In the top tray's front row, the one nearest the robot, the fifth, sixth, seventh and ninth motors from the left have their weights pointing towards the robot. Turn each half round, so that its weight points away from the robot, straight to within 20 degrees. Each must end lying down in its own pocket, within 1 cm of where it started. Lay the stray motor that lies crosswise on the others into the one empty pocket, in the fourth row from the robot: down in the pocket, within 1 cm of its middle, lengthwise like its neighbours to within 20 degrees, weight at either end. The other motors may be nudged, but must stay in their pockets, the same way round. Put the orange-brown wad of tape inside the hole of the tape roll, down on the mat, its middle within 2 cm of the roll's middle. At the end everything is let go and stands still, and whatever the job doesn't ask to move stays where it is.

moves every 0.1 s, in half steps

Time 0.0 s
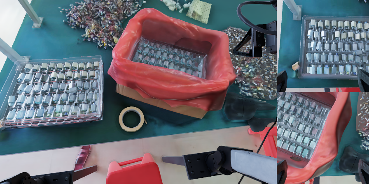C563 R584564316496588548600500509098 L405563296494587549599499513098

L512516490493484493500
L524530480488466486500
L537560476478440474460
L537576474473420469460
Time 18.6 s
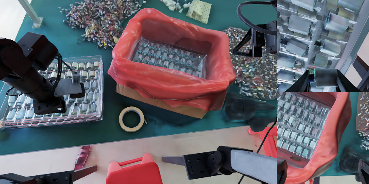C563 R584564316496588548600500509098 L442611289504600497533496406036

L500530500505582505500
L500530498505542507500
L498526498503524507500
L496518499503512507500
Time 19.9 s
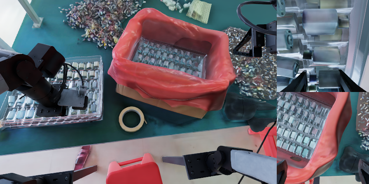C563 R584564316496588548600500509098 L442618289501600499509499400043

L504466503504504499500
L505436507509504497500
L526434513507506495500
L548446516505508493500
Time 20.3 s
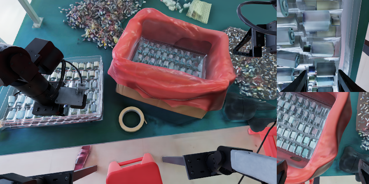C563 R584564316496588548600500509098 L443613288501600498507498400043

L578464521506510489500
L595480526506506489500
L592488522504502489500
L580486516502500488500
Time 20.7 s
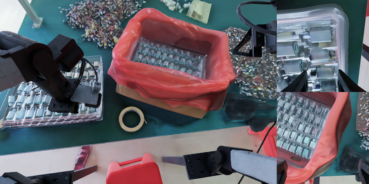C563 R584564316496588548600500509098 L455612290503600497501497400043

L546492506505496495500
L517500497506496501500
L503504492508496503500
L498510487506498503500
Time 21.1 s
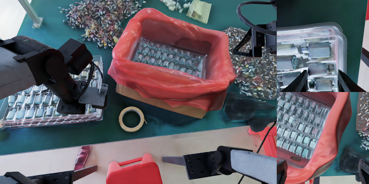C563 R584564316496588548600500509098 L459614289503600497502497400043

L498510500505498505500
L495514503501498504500
L497514504501498504500
L499514506
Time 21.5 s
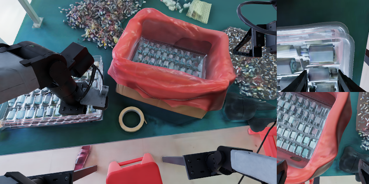C563 R584564316496588548600500509098 L458617290501600498503498400042

L499508504
L500504502
hold
hold
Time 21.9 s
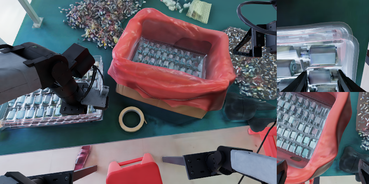C563 R584564316496588548600500509098 L458617290501600498503498400042

L502500500502500502487
L502500500500500500487
L504498501502500500493
L504496501502500500494
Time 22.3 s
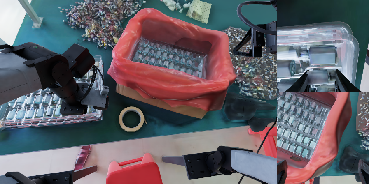C563 R584564316496588548600500509098 L458618290501600498503498400036

L505468505504500499494
L507440507509500497504
L508426512511488496500
L509422516513476494500
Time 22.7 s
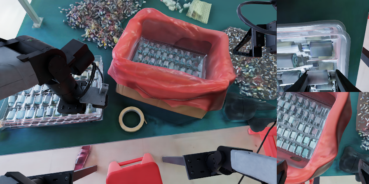C563 R584564316496588548600500509098 L458613289500600497506497400036

L506440513513430498500
L506456515512388502500
L502474514511356504500
L498486514511340504500
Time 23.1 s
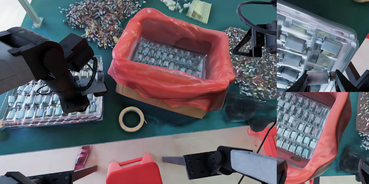C563 R584564316496588548600500509098 L458610290498600498554499416036

L496490513511332504500
L494490511511328504500
L492490509512326502500
L492492509512324502500
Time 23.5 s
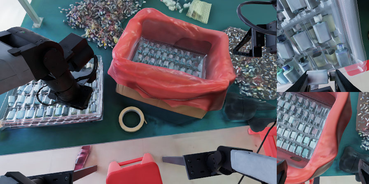C563 R584564316496588548600500509098 L457610290496600499598503483036

L495492507514324502500
L495494507514324502500
L497494506514326502500
L499494504514326502500
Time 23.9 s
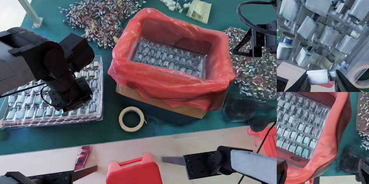C563 R584564316496588548600500509098 L457610290495600499577505563036

L499500504510324500500
L497506506507320495500
L495520503505370495500
L498530500501420494500
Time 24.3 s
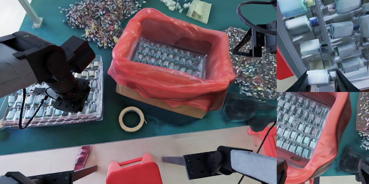C563 R584564316496588548600500509098 L457612291496600499514502599036

L496530497499458496500
L498524498499478496500
L501516496499488496500
L501512496499494496500
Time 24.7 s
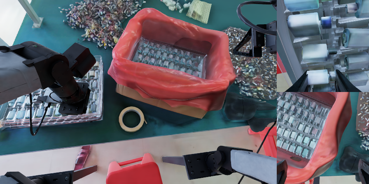C563 R584564316496588548600500509098 L457617290498600498502502600036

L500504498
hold
hold
hold
L498498502502498500514
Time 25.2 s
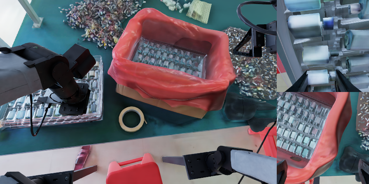C563 R584564316496588548600500509098 L457618290498600498501502600038

L497498504502500500506
L498496502
L496494499
L500462502504500499500
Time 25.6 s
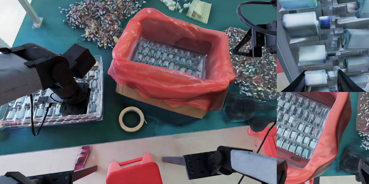C563 R584564316496588548600500509098 L457618290498600498501502600042

L501432506507500497500
L490426523508516499500
L479434541508530501500
L462444558507568505508
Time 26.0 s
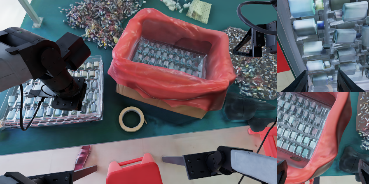C563 R584564316496588548600500509098 L455609292499600498507502600043

L449452570505602507508
L442466577500636510500
L438472579500658510500
L447484572502666511500
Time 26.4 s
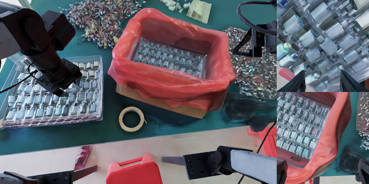C563 R584564316496588548600500509098 L447605304497600499560502580049

L456492566502668511500
L476510536499650508500
L490526512493630507500
L498524502495588505500
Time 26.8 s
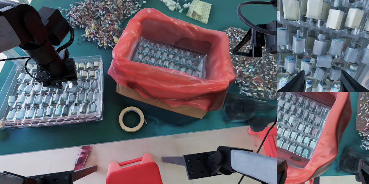C563 R584564316496588548600500509098 L444608308497600500597503524049

L498524498495554503500
L498514502497528504500
L497506504500516502500
L499502504500510502500
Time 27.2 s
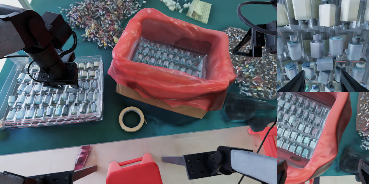C563 R584564316496588548600500509098 L444610308496600499599504510049

L499502504500508502500
L499500504500508502500
L499500504500506502500
L499500504500506502500
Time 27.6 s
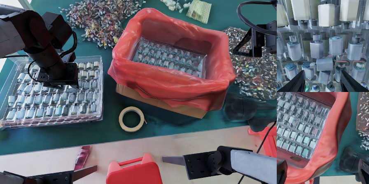C563 R584564316496588548600500509098 L444610308496600499600504509049

L499500504500506502500
L499500504500506502500
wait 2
L497510506500508500500
L494518509500510498500
L495524507499512496500
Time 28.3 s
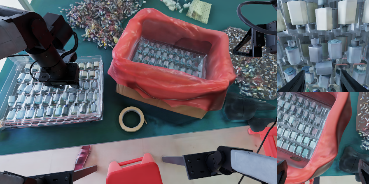C563 R584564316496588548600500509098 L444612309497600500600503505049

L496528501497512495500
L500524498497510495500
L503520496497508495500
L503512496499506496500
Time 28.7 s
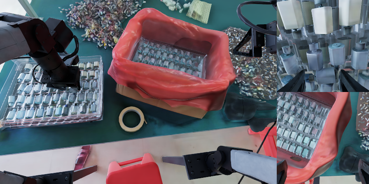C563 R584564316496588548600500509098 L444615309498600499600502501049

L500508498
hold
hold
hold
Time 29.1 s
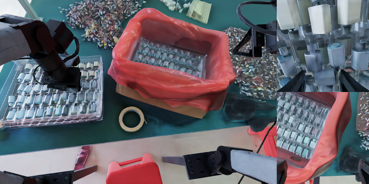C563 R584564316496588548600500509098 L444616309499600499600501499049

hold
L498500500500500500480
L498498502500500500480
L498498502500500502491
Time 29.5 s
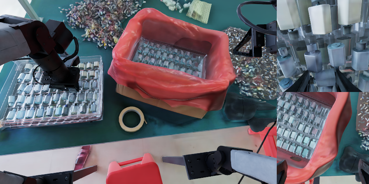C563 R584564316496588548600500509098 L444616309500600498600500499036

L498496502502500502493
L499466504506500501493
L499436506510500500493
L487438516508486503490
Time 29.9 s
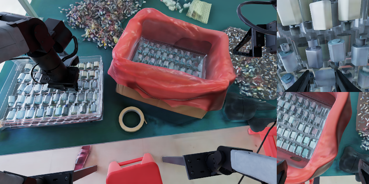C563 R584564316496588548600500509098 L443614308499600497600501500036

L473446526507474505490
L452458530507446507490
L437470534507424507490
L423482537507400509490
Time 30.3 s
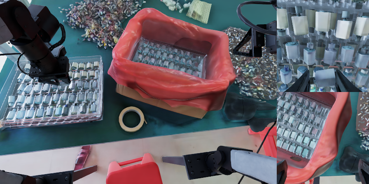C563 R584564316496588548600500509098 L436608312499600499597501525036

L414486540507384509490
L408488541507372509490
L405490543507364509490
L412490540507368509490
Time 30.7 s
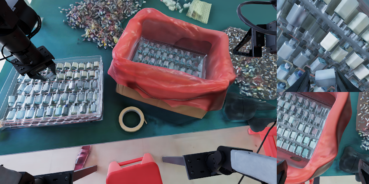C563 R584564316496588548600500509098 L422608318497600498564503576036

L417490536507374509490
L433494535509392508490
L445500535511408504490
L474512520506442503490
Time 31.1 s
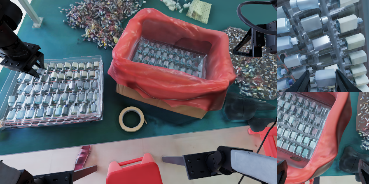C563 R584564316496588548600500509098 L412609322497600498519503598036

L497522506500466502490
L506516501498484502490
L505512497496490501490
L502506498498494502490
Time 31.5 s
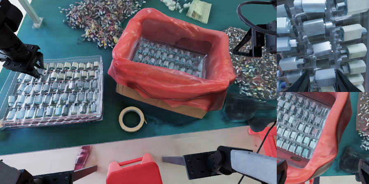C563 R584564316496588548600500509098 L411611323497600498509502600036

L502504498
L502504498
L502504500
L502504500
L502504500
L502504500
L502504500
L502504500
L502504500498496502504
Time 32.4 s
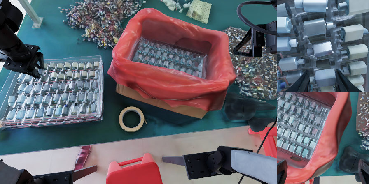C563 R584564316496588548600500509098 L411612323497600497508503600036

L502502500500498502490
L502500500500498502493
L502498500500500502493
L502498500500500502493
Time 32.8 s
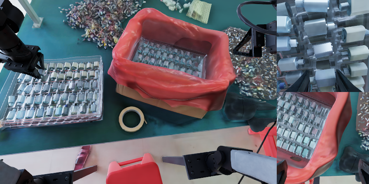C563 R584564316496588548600500509098 L411612323497600497507503600036

L498504500
L494510501500500500490
L494516501500500498490
L496522501501500496490
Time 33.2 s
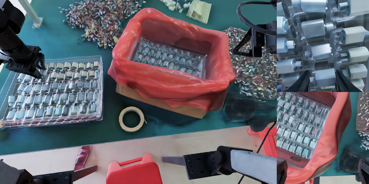C563 R584564316496588548600500509098 L411614324497600498507502600036

L498526502
L498526500499500494490
L500522500499502494490
L504518501499502494490
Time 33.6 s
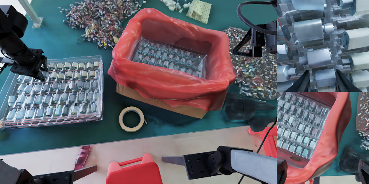C563 R584564316496588548600500509098 L411618324499600498506502600036

L504510501
L502506498
hold
L500502500500504498504
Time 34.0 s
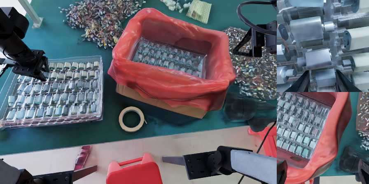C563 R584564316496588548600500509098 L412618324500600498506502600036

L498500500
L498500500500504500490
L496500499500504500514
L494500499500504502506
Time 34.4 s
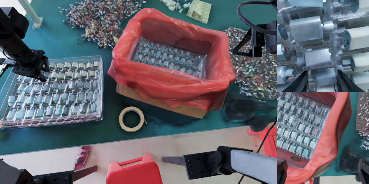C563 R584564316496588548600500509098 L412618324500600498506502600043

L494498499
L494496499
L494466501502504502500
L493438503504504503500
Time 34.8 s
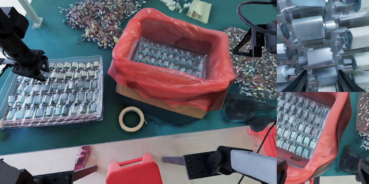C563 R584564316496588548600500509098 L412617323500600497506503600042

L478412496511498504500
L464402488517494505500
L441422453514484502521
L428434435516478499521
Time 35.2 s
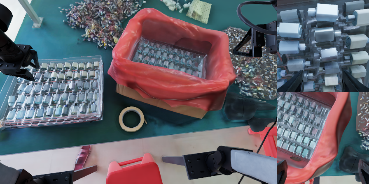C563 R584564316496588548600500509098 L406609319500600498499502600058

L414454408513470494509
L408472395512468492500
L403480390512464488500
L403482388515464486500
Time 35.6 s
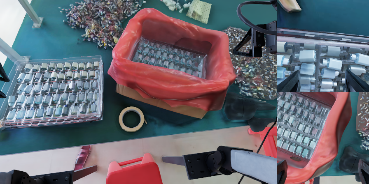C563 R584564316496588548600500509098 L389607301506600500475501597062

L417484394513466484500
L430486399511468482500
L448506426511472482500
L456526448511474484500
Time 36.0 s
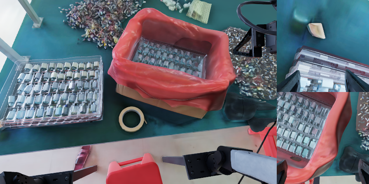C563 R584564316496588548600500509098 L374609284515599505452502588062

L478542472511480486500
L491552484508482487500
L500560486504490490500
L502562486501496494500
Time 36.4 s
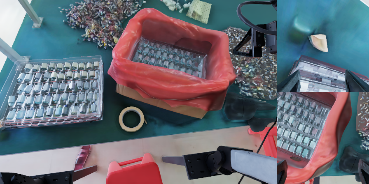C563 R584564316496588548600500509098 L372619281518598510445502583062

L505550493
L510540500503502494500
L508522501
L506508501
